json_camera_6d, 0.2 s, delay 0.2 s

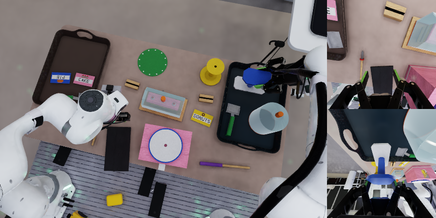R 392 -127 931, -63 3 78, -22 95 -21, 71. L -211 47 983, 0 21 98, 100 1 -1, 82. Camera 1048, 0 -22 -98
{"right": {"position": [0.392, -0.127, 0.931], "rotation": [0.748, 0.305, 0.589, -0.220, 0.952, -0.214], "gripper": 0.071}, "left": {"position": [-0.211, 0.047, 0.983], "rotation": [0.015, -0.977, 0.213, 1.000, 0.014, -0.007], "gripper": 0.082}}

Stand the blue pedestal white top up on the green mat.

{"right": {"position": [0.392, -0.127, 0.931], "rotation": [0.748, 0.304, 0.589, -0.220, 0.952, -0.213], "gripper": 0.031}, "left": {"position": [-0.211, 0.044, 0.972], "rotation": [0.014, -0.977, 0.214, 1.000, 0.012, -0.008], "gripper": 0.081}}
